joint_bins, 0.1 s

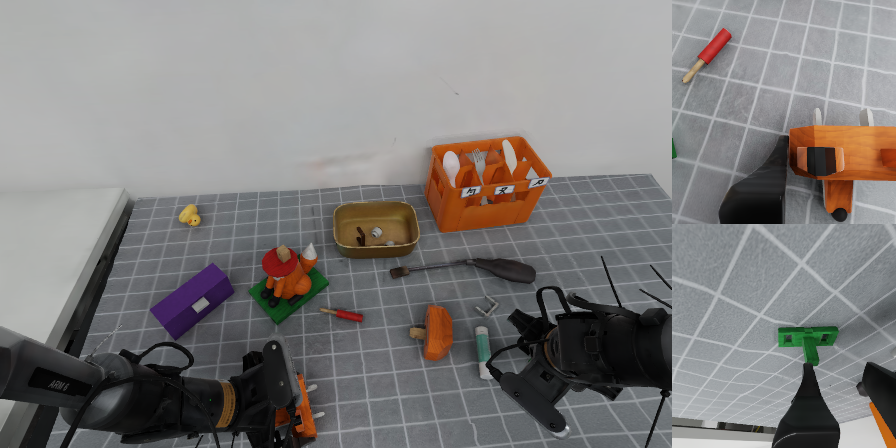R joints 38 91 -26 -53 34 -51, 229 -257 59, 32 -31 -90, 75 66 4, 40. L joints -21 97 -12 58 -32 -12, 170 116 37, 18 -57 -80, -96 -27 -2, 82. Camera 11 42 616, 66 2 -75, -1 -100 -3

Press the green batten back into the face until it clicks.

128 128 128 129 128 127 104 128 128 128 128 128 128 106
